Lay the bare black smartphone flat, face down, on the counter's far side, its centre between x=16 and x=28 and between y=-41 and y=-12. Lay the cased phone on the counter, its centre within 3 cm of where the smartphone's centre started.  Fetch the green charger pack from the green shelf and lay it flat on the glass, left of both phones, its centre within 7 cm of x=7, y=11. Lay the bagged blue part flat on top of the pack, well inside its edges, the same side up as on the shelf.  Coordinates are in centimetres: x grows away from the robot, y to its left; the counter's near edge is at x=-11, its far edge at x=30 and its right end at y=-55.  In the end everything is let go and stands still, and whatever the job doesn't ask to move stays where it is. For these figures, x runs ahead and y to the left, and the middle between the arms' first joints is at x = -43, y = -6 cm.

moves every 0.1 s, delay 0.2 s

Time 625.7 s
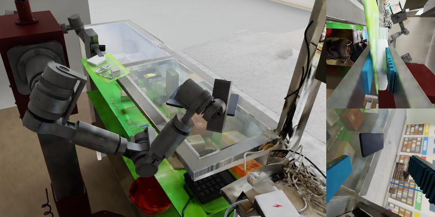C532 R546623460530543585516410540073e483639405 L428629572550514415507401488014e328624625

L553496519505495503490
L551497518505495503490
L552497518505495503490
L547498516504496502490e543499500
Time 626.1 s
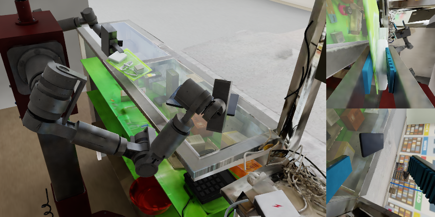C532 R546623460530543585516410540073e483639405 L450628581556523421513403481014e345619632

L540500514504497502490e538500497
L527504510503498501490
L516506505
L508509503
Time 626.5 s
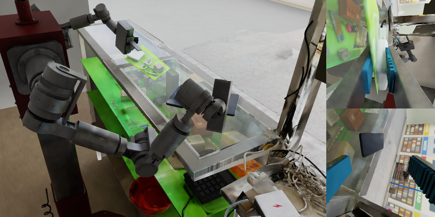C532 R546623460530543585516410540073e483639405 L469628587560530426518405476014e361617633

L505510502
L503508501
L502505500
L501502500
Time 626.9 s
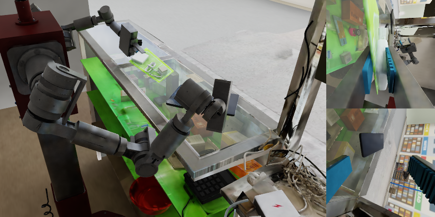C532 R546623460530543585516410540073e483639405 L472632589560530426519405476014e365619632

hold
hold
hold
L500501500501500501540
L500502500501500502540
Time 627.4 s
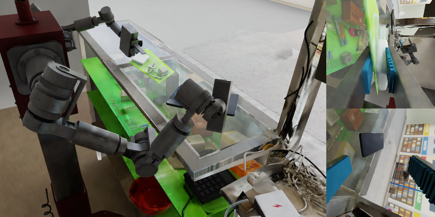C532 R546623460530543585516410540073e483639405 L473633589560530426518405476014e365619632

L500504500503500503540
L501506499505500504522
L501506499505500504509
L501507499505500504500
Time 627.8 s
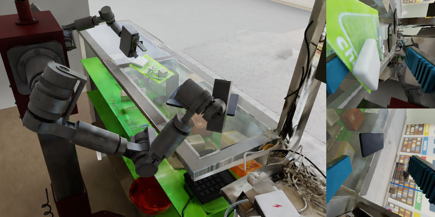C532 R546623460530543585516410540073e483639405 L473634588559534427521406473069e366618632

L500507500506500504500
L500506500506500505500
L499505502507500506500
L498504503508500506500
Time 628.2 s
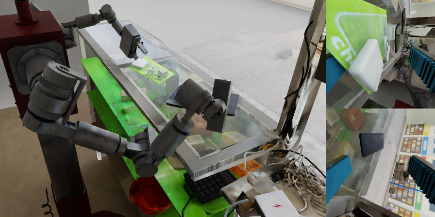C532 R546623460530543585516410540073e483639405 L473637588556544430527410466074e368614633

L497503504509500506500
L496503505510500507500
L496501506509500507500
L495500507508500506500
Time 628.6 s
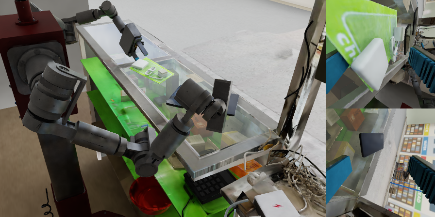C532 R546623460530543585516410540073e483639405 L472639589552557436535418456074e370609635

L492495511506500504500
L490491514503500502500
L487483516500500500500
L485475518498500498500
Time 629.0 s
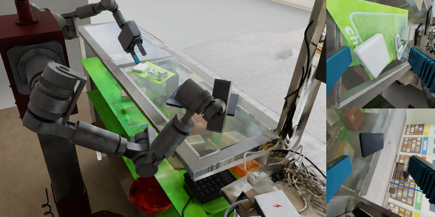C532 R546623460530543585516410540073e483639405 L469638592547567442541425448074e371603636

L489479515498499498500
L492485511498499499500
L496493506
L499498501
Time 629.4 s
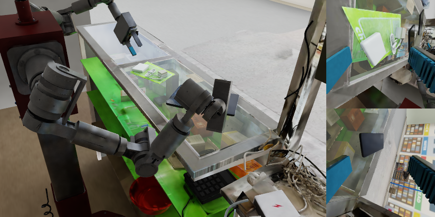C532 R546623460530543585516410540073e483639405 L464630599548564441540423450074e367599638

hold
hold
L494501495500503497487
L488502490500506494486
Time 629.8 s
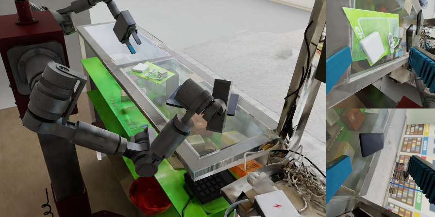C532 R546623460530543585516410540073e483639405 L464628600549563440540423451074e365599638

L475503482501511489494
L464505475501515484500
L459507471500517483500
L457509469500518482500
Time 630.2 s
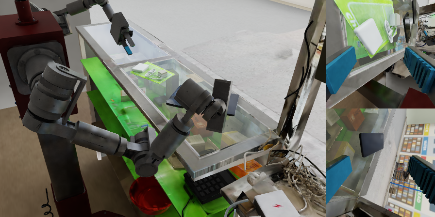C532 R546623460530543585516410540073e483639405 L455629593549557434521419445062e358602639

L455508467500519481500
L455508468500518482500
L460512468502517480500e474532483
L463516467503516477500e477542476
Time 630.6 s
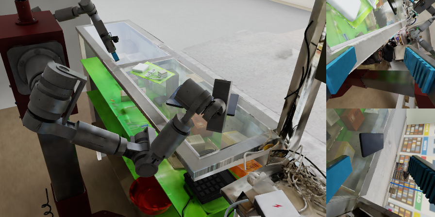C532 R546623460530543585516410540073e483639405 L437631580543544421480419445062e342609636

L472526467504514472500
L480533468506511468500
L483537467506509466500
L487539468505508466500
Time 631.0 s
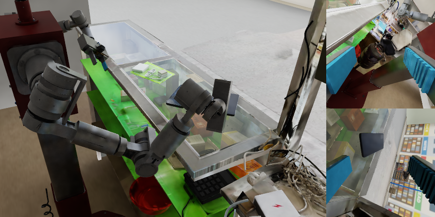C532 R546623460530543585516410540073e483639405 L422640566539533414438440449062e331625625

L497541473506501472500
L506541477506496478500e488534443
L518541486506488487500e491527444
L529542492504481494500
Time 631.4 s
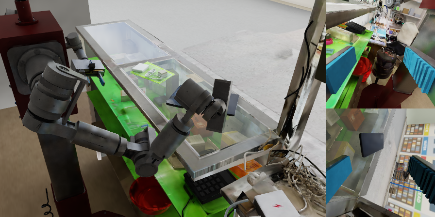C532 R546623460530543585516410540073e483639405 L419657554546522414415481450062e323643603

L534539495504481496500
L536537496504482497500
L536531497503487498500
L537526499502491500500
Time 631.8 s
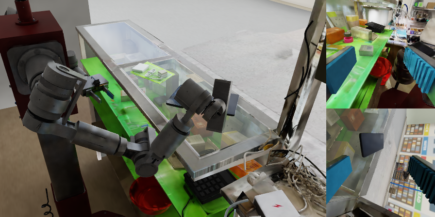C532 R546623460530543585516410540073e483639405 L431675550568521430429495430062e321653582

L539523499502493500500
L538522499502495500500e532511485
L539521499502495500500e534510486
L539520500502495500500
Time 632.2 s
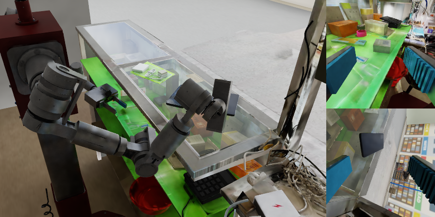C532 R546623460530543585516410540073e483639405 L447687549577524441439497420062e329658572

L537519500502496500500
L534518500502496500500
L524513500502497499500
L516507499501498499500
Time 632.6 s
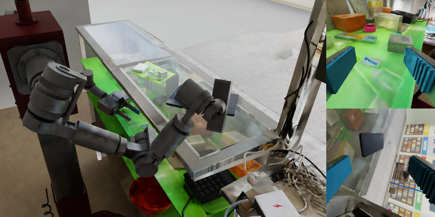C532 R546623460530543585516410540073e483639405 L462697549581526447445499416062e342661568

L508503500
L502500500
hold
hold
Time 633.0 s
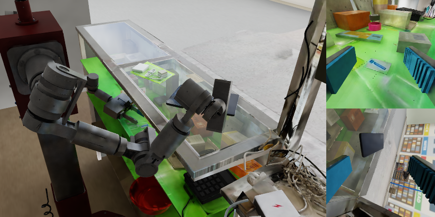C532 R546623460530543585516410540073e483639405 L468700549582526449447501415062e348661566

L500502496500501502500
L500503492500501503500
L499505486500502504500
L498507480499504506500
L499508483499503505500
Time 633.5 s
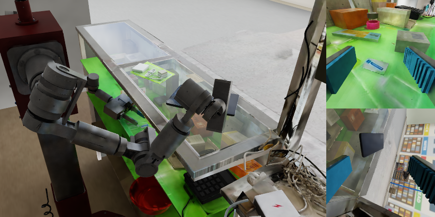C532 R546623460530543585516410540073e483639405 L468701547581528448446500416062e348661566

L499509488500502503500
L499507494
L500504498e500500507
L501502500e499500507
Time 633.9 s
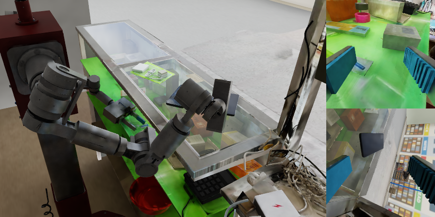C532 R546623460530543585516410540073e483639405 L467705540577533445443495418062e349662564

hold
hold
hold
hold
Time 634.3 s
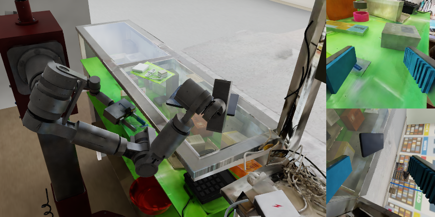C532 R546623460530543585516410540073e483639405 L467705540577533445443495418062e350662566

L500501500
L500502500
L499503499
L499502500
L500502500
hold
L500502500
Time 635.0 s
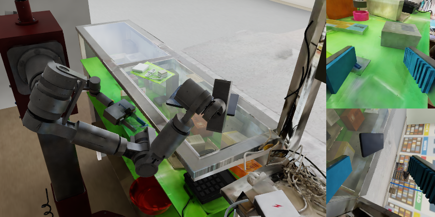C532 R546623460530543585516410540073e483639405 L467706539577533445443495418062e350662566

L500502500
L500502500
L500503500
L500500500
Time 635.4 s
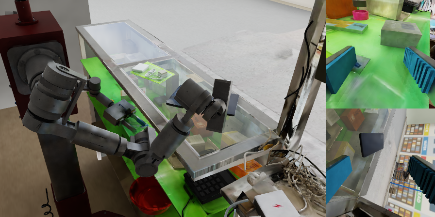C532 R546623460530543585516410540073e483639405 L467706539577532445443495418062e350662566

L500500500
hold
hold
L499500500500498500500
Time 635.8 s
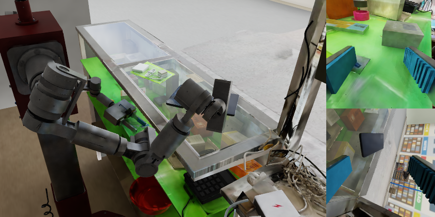C532 R546623460530543585516410540073e483639405 L468706540577532445443496418062e350662566

L499500500500495500500
L497502501500491500500
L496502501500487500500
L496501501500485500500
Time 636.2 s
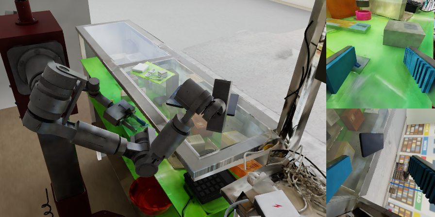C532 R546623460530543585516410540073e483639405 L468706540580532449447496415062e348661563

L496500501499484500500e480494474
L495501502499484501500e481493476
L496500502500485500500
L495501502500484500500
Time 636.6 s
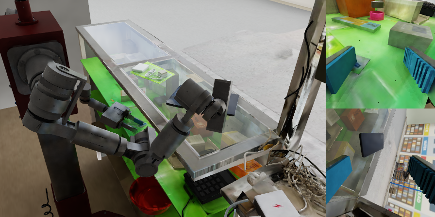C532 R546623460530543585516410540073e483639405 L467706541589532468467496406062e341659550

L495501502500484500500
L497499503499487500500e494491479
L497498502499490501500e495493485
L498495503501495500500
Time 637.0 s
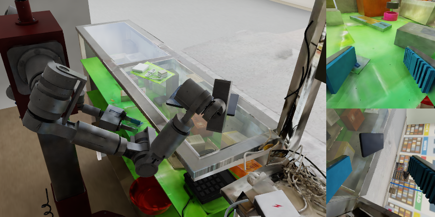C532 R546623460530543585516410540073e483639405 L465706541594532488489496401062e337655537

L499492502
L499492505501505500500
L499493508501510500500
L500497512502515499500
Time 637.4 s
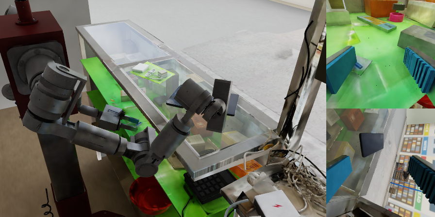C532 R546623460530543585516410540073e483639405 L464705542594532492493496400062e335654536

L500499515502518499500e496519584
L500499516503519499500e502512597
L500500514503520499500
L500501512502516499500
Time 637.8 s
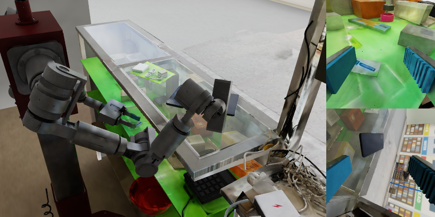C532 R546623460530543585516410540073e483639405 L464704547590532471471497404062e335659559

L500502511502512500500
L501502505500506500500
L500503503500502500500
hold
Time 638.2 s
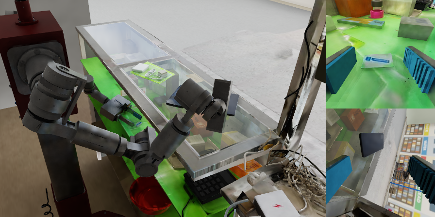C532 R546623460530543585516410540073e483639405 L463705552582533454451501413062e340658587

hold
hold
hold
L501500500
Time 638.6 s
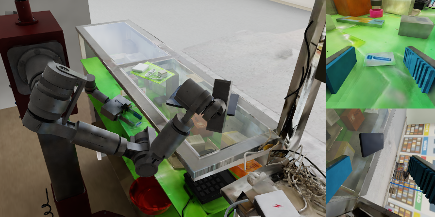C532 R546623460530543585516410540073e483639405 L463706552581533452449500414062e341658588

L502501500500499500500
L502501500500498500500
L502501500
L502502500500498500500
L503502500
L502501499500499500500
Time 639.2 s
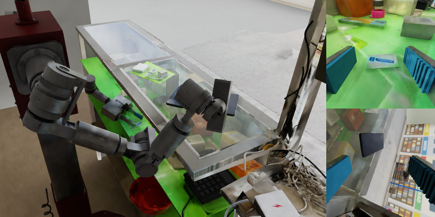C532 R546623460530543585516410540073e483639405 L465706553583533454451501413062e342658588

L502501500500498500500
L502501500
L501502500
L500502500
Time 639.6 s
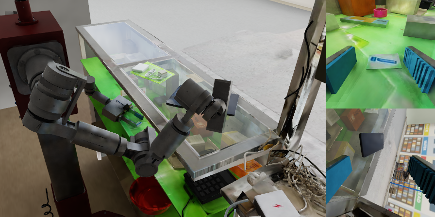C532 R546623460530543585516410540073e483639405 L465707553584533456453501412062e342658586

L500502500
L500503500
L500500500
L500500500
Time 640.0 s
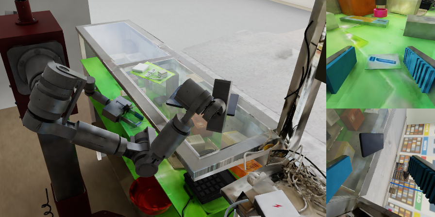C532 R546623460530543585516410540073e483639405 L466707552584533456454500411062e342658586

hold
hold
L500501500500500500495
L500501500500500500495
L500500500500500500495
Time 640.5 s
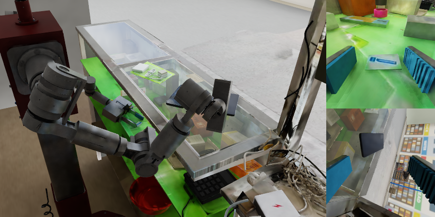C532 R546623460530543585516410540073e483639405 L466707552584533456454500411061e342659586

L500500500500500500495
L500501500500500500495
L500500500500500500495
L500500500500500500495
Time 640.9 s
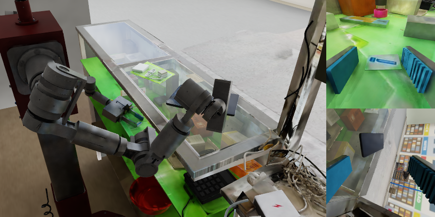C532 R546623460530543585516410540073e483639405 L466707552584532456454500411056e342659585

L500500500500500500495
L500500500500500500495
L500500500500500500495
L500500500500500500495
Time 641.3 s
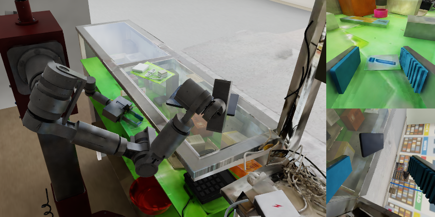C532 R546623460530543585516410540073e483639405 L466707552584532456454500411051e342659585

L500500500500500500495
L500497500500500500495
L499495500500500500495
L494491500499500499495
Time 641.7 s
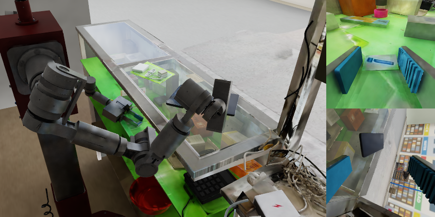C532 R546623460530543585516410540073e483639405 L466707552584532456454500411045e342659585

L489488500499500498495
L488490501499500498495
L489493501499500498495
L494496500499500499495
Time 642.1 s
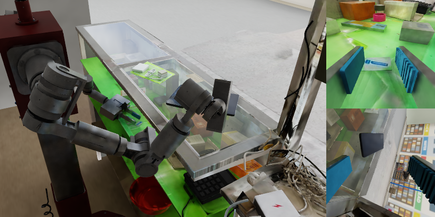C532 R546623460530543585516410540073e483639405 L463703552584531456454500411039e338658586

L498499500500500500495
hold
hold
hold
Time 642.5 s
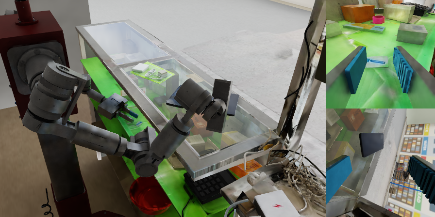C532 R546623460530543585516410540073e483639405 L461702553585529456454501411034e336657586

L502500500500500501528
L504501501500499501528
L506502501500499501508
L509502501500499501500
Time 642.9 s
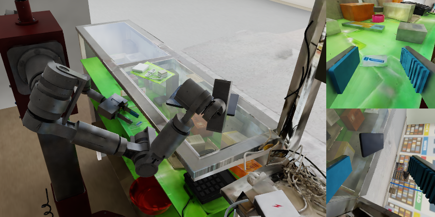C532 R546623460530543585516410540073e483639405 L461703552585530456454500411057e336657586

L510504501501499501500
L509506501
L505507500500499501500
L503507500
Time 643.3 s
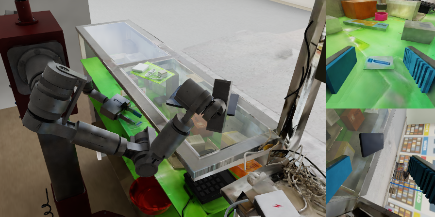C532 R546623460530543585516410540073e483639405 L464704553585532457455500411061e339658586

L501506500
L500505500
L500504500
L500503500
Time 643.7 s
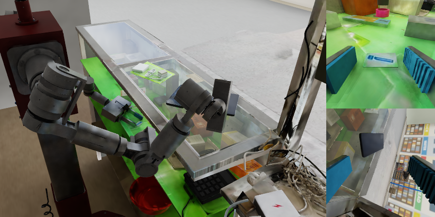C532 R546623460530543585516410540073e483639405 L465707553585533458456500410061e341658585

hold
hold
hold
hold
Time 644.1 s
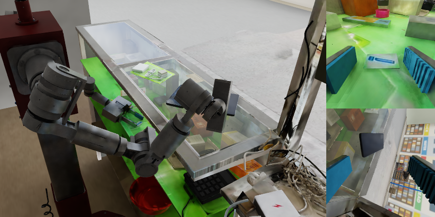C532 R546623460530543585516410540073e483639405 L466707553585532458456500410061e341659585

L500500500501500500495
L500500500501500500495
L500501501501500500494
L500501500500500500494
L500500500500500500494
L500500500500500500494
